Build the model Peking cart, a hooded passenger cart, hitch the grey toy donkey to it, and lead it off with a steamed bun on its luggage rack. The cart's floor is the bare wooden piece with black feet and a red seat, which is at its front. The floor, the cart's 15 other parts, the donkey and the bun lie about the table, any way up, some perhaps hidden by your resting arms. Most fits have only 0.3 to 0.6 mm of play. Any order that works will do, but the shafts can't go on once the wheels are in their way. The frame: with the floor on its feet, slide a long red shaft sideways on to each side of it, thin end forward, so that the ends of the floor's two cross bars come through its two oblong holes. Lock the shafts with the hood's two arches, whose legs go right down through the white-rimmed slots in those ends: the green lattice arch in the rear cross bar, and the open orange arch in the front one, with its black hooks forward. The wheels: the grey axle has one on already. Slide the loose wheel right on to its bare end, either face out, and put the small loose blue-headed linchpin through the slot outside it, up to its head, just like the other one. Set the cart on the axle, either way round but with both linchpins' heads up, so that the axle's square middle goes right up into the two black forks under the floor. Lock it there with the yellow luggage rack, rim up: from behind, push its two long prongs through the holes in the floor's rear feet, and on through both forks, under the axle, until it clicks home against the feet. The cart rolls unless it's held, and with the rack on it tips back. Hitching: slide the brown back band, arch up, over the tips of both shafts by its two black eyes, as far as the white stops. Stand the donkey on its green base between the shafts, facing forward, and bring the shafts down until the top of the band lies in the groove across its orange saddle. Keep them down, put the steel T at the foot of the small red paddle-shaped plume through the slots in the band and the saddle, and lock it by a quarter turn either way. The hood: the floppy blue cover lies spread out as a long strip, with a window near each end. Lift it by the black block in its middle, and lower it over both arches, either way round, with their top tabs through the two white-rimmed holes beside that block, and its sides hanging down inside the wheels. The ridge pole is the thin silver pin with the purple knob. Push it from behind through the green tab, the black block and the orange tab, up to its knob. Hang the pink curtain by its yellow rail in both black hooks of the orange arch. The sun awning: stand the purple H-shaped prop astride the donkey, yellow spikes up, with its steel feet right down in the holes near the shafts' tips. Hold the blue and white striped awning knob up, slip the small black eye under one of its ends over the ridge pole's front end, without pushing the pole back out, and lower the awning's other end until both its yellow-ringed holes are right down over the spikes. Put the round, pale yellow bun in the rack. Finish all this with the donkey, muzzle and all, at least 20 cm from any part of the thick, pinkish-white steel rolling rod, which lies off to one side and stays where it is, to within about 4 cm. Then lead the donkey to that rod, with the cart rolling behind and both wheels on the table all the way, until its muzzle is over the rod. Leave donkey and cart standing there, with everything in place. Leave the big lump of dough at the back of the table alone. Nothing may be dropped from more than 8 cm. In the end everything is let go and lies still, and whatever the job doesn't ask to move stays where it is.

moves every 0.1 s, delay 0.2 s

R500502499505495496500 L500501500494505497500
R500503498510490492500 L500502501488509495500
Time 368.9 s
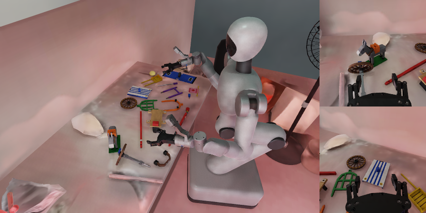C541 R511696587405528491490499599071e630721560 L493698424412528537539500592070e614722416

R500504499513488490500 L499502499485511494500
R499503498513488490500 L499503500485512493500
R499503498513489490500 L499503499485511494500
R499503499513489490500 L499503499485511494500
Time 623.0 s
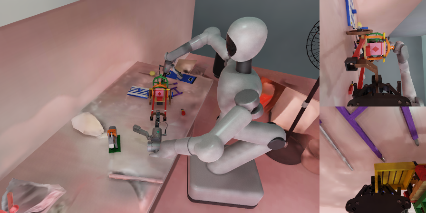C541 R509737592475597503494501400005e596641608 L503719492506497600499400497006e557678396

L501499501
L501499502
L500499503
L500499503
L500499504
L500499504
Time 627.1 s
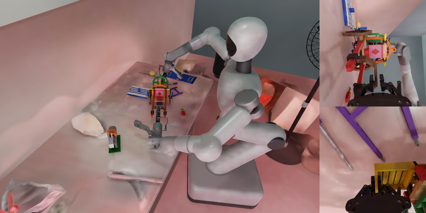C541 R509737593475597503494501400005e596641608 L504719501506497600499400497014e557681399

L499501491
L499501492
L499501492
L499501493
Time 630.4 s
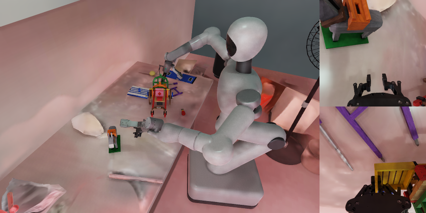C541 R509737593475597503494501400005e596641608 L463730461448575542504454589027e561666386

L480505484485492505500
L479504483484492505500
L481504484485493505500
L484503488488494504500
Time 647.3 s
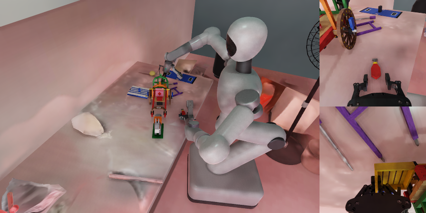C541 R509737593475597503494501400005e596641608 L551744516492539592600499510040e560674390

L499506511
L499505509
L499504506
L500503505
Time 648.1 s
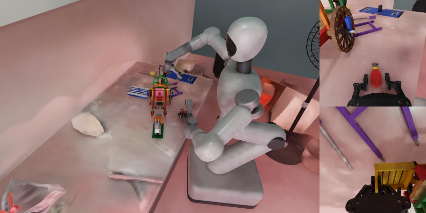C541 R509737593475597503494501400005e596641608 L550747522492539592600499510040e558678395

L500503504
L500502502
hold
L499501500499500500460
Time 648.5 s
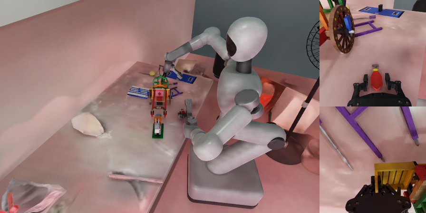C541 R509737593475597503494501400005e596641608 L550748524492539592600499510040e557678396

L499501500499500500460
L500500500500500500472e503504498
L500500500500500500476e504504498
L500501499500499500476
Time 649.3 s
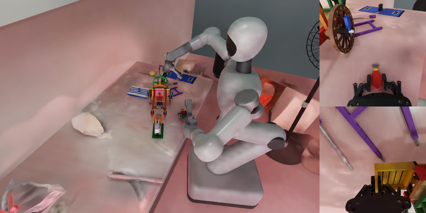C541 R509737593475597503494501400005e596641608 L550748524492540591600499509025e558679396

hold
R499502494498500500496 L497486497498502505490
R499505487496500500496 L494472494497504510490
R499505487496500500496 L493470495498504509490
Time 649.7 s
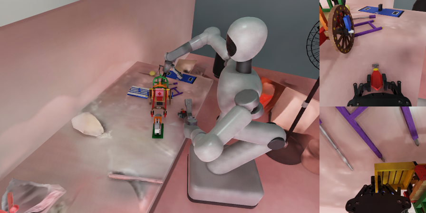C541 R508737592475597502494501400005e596641608 L550747523492541591600501508025e558678395

R499505486496500500496 L492477493496505511490
R499506483495500500496 L492479491495508515490
R498505480496499501496 L491479491495509516490e502482490
R498503479 L490482490494509516490e503484490
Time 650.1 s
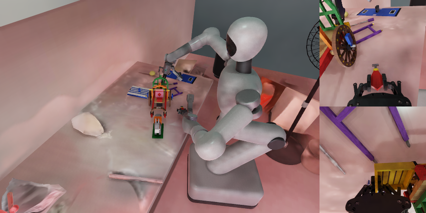C541 R508740586475597496494494400005e595641607 L547736520492544589598519499025e557670392

R499502478 L489482491495509516490
R499501479 L489482491495509516490
R499501479 L490483490494509516490
R499500479 L490484490494509516490
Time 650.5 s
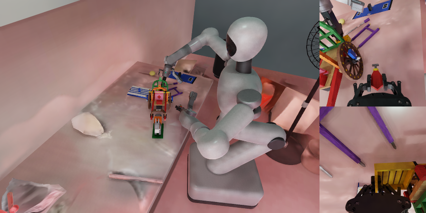C541 R507740578474596494494493400005e592642606 L543729517493549587590540484025e558662388

R499500479 L490485490495510516490
R499500479 L490486490495510515490
R499501479e493505497 L491486490495510515490
R499501479e493506497 L491486490495511515490
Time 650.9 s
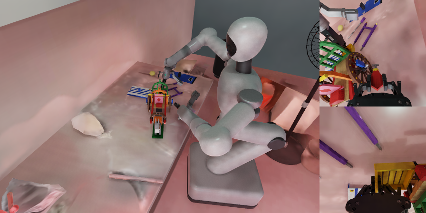C541 R507740570474596494494493400005e589642605 L539724513494555583575557468025e558655387

R500501487 L491486490495511515490
R501500495 L489487490495510515490e504491495
L489488490494511515490e504493496
L488487491495511514490
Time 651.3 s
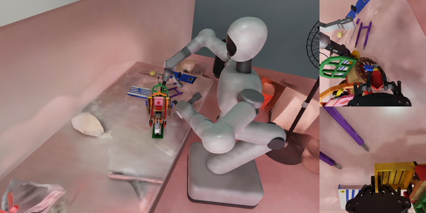C541 R506740565474596494494493400005e587643604 L535719508495560580555569452025e560649385

L487486491496511514490
L488487490495512514490
L488488490495512514490
L488488490495512514490
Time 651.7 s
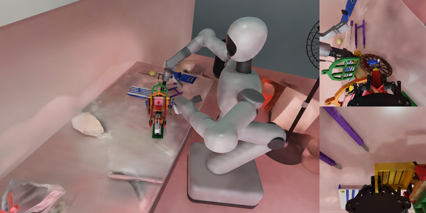C541 R507740565474596494494493400005e587643604 L531714504496565576531573439025e561645384

L489489490495512514490
L488488491496512514490
L489489491496513513490
L489489491495513513490
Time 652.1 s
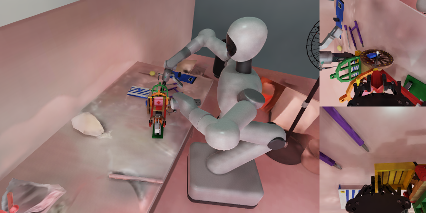C541 R507740564474596494494493400005e587643604 L527710500496569572504573431025e561641385

L489490491495513513490
L489490491496513513490e500500500
L489490491496514512490e499502500
L490491491496514511490
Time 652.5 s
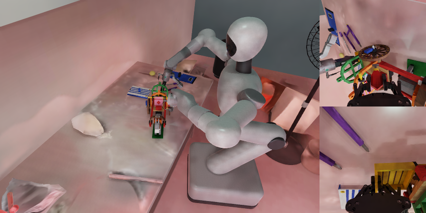C541 R507740564474596494494493400005e587643604 L523706496496573568476565428025e561639385

L489492492496514511490
L490492492496514512490
L490492492496514511490
L491492492496514511490
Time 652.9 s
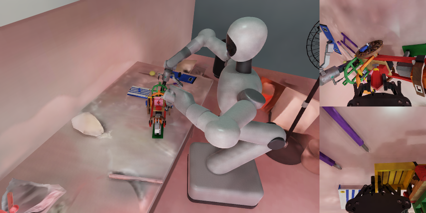C541 R507740564474596494494493400005e587643604 L519704492498577564451555432025e561639386

L490492492496515511490
L491493492496515510490
L490494492496515509490
L491495492496515509490
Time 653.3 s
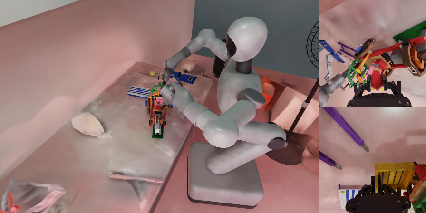C541 R507740564474596494494493400005e587643604 L515701488498581559429540442025e560639387

L491496492496515509490
L492496492496516509490e499484506
L492496492496516508490e500476507
L490496489495515509490
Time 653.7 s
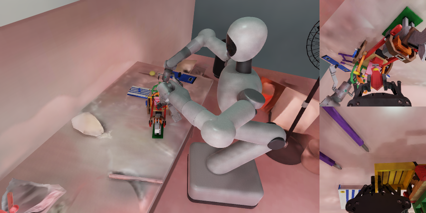C541 R507740564474596494494493400005e587643604 L511699485500584555413527459025e559638389

L490497489496515509490
L491498490496516509490
L490500490496516508490
L491502490496516507490
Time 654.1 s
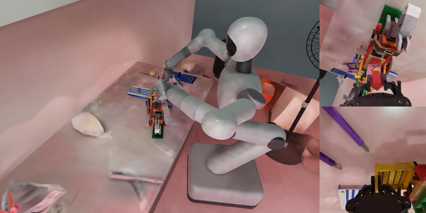C541 R507740564474596494494493400005e587643604 L507697481500587550403512480025e558632391

L494503493497509504490
L496505496498505503490
L497507497498506503490
L498507496498505502490
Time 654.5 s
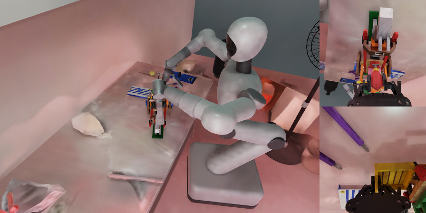C541 R507740564474596494494493400005e587643604 L504698478501589546400504495025e558629393

L498507496498504501490
L498507497499505502490
L498507497499505502490
L499507496499504501490
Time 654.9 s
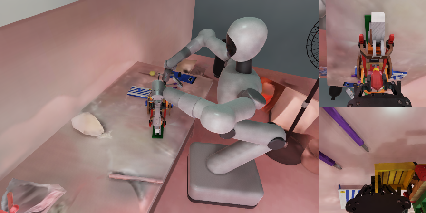C541 R507740564474596494494493400005e587643604 L502700477501590545400500502025e557629394

L500505497
L501503499
L501502499
L501502499
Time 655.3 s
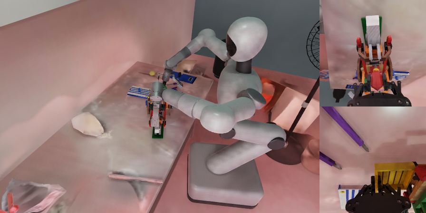C541 R507740564474596494494493400005e587643604 L502701476501590544400498505025e557629394

L501502499
L501502499
L501502499
L501502500
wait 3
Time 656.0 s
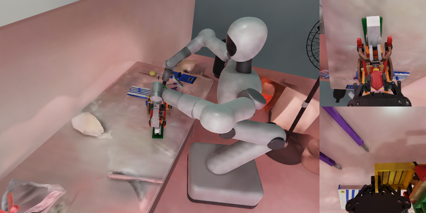C541 R507740564474596494494493400005e587642604 L502702476501590544400499506025e557629394

R499499501
R499497502502499500496
R499496503503499500496
R499495502503499500496
R500496502503499500496
R500496502503500500496
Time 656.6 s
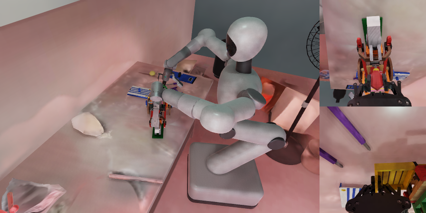C541 R506739565474597497495495400005e587642603 L502702476501590544400499506025e557629394

R500496501503500499496
R500495501504500500496
R499497501
hold
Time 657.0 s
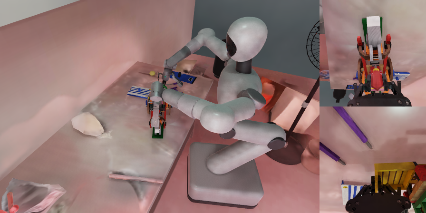C541 R507737566475597501495500400005e586641603 L502702476501590544400499506025e557629394

hold
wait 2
L500505500
L500510500
L501511500
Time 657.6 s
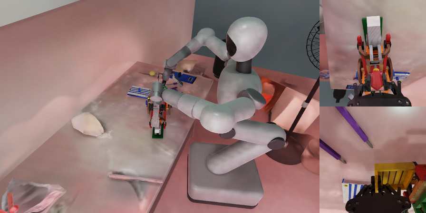C541 R506737566474597502495501400005e586641602 L502702476501590544400499505025e557630394

L500509500
L500508499
L500507499
L500505500
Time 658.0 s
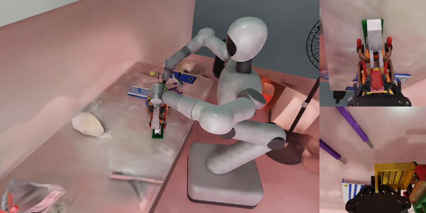C541 R506737566474597502495501400005e586641602 L502707476501590544400499506025e556631394

L499504500
L499504499
L499504499
L499504499
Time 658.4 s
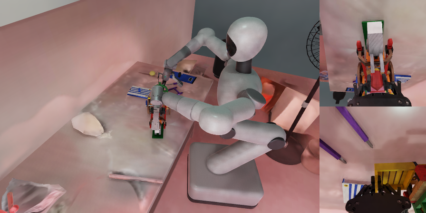C541 R506737566474597502495501400005e586641602 L502709476502590544400499506025e556632394

L500504499
L500505499
L500507500
L500504500
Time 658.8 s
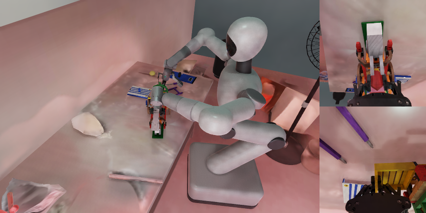C541 R506737566474597502495501400005e586641602 L502710476501590544400499505025e556632394

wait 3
L500502500
L500504500
L500505500
L500504500
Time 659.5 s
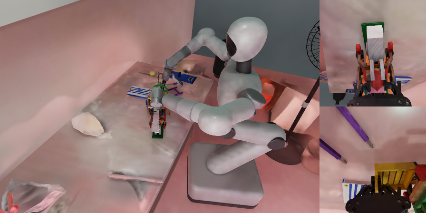C541 R506737566474597502495501400005e586641602 L502712476501590544400499506025e556633394

L500502500
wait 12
L500501500499492499490
L500500500499484499490
L501500500500481500490
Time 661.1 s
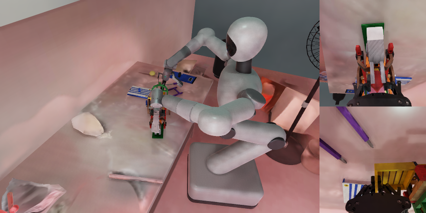C541 R506737566474597502495501400005e586641602 L502712476500590543400499501025e556634393

L502500500500481500490
L503500500500481500490
L503500500500481500490
L503500500500482500490
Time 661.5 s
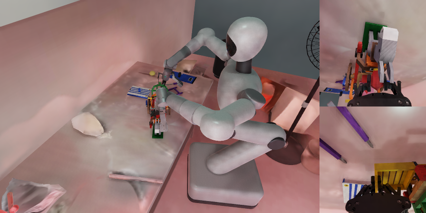C541 R506737566474597502495501400005e586641602 L502712476487590541404499472025e557637390

L503500500500482499490
L503500500500481499490e501499499
L503500501500481500490e501491501
L503500500499482500490
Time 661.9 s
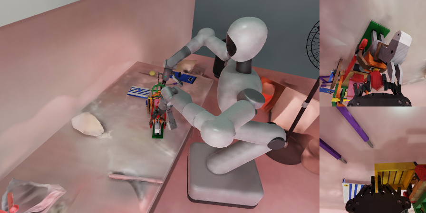C541 R506737566474597502495501400005e586641602 L502712476477590536416500446025e558640388

L503500500500482500490
L502500501500482500490
L502500501499482500490
L502500501499482500490
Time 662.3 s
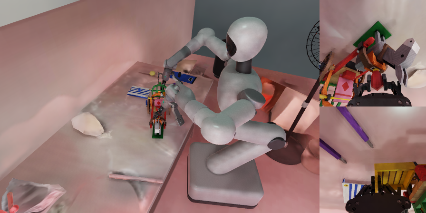C541 R506737566474597502495501400005e586641602 L503712476467590528434500424025e557637390

L503500501499482500490
L502500501500482500490
L502500501500482500490
L502500501500481500490
